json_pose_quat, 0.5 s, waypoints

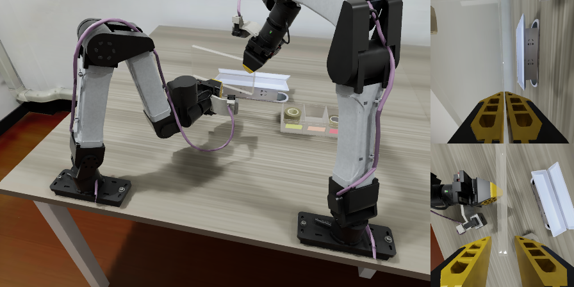R 334 -48 228, 10 40 -91, 95 -31 -3, 36. L 354 51 142, 95 -31 -1, 0 2 -100, 1. Camera -412 -124 608, 73 18 -66, 23 -97 -1
{"right": {"position": [0.334, -0.048, 0.228], "rotation": [0.133, -0.793, -0.572, -0.162], "gripper": 0.036}, "left": {"position": [0.354, 0.051, 0.142], "rotation": [0.420, -0.413, 0.578, -0.565], "gripper": 0.001}}

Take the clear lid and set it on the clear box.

{"right": {"position": [0.334, -0.050, 0.241], "rotation": [0.128, -0.792, -0.570, -0.175], "gripper": 0.037}, "left": {"rotation": [0.421, -0.413, 0.578, -0.565], "gripper": 0.000}}
